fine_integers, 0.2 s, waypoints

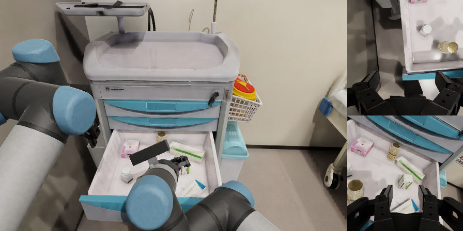R 341 16 792, 82 -7 -56, 19 -90 39, 40. L 367 282 844, 14 -1 -99, -9 -100 0, 85. Camera -104 -12 1270, 83 3 -56, 3 -100 0
34059,1613,79158,25118,5180,13029,3997,36700,28177,84372,31235,-1396,2177,8492

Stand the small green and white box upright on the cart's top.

35315,862,80185,26591,4276,11969,4024,36698,28171,84375,31231,-1419,2163,8493
